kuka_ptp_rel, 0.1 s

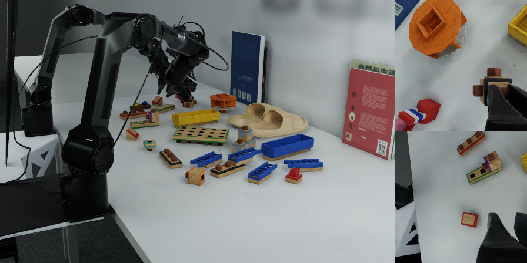R joints 27 112 -87 55 61 -58, 320 42 156, -8 72 -69, 86 -30 -42, 22. L joints -2 111 -77 -17 24 60, 500 255 80, 58 -13 -80, -65 -67 -36, 13. Camera -200 -1169 451, 44 84 -30, 89 -46 1

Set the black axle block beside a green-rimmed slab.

R: GRIP(21.0)
L: PTP_REL {A1 -0.68, A2 -1.48, A3 2.18, A4 2.00, A5 -2.28, A6 1.01}
L: GRIP(0.0)
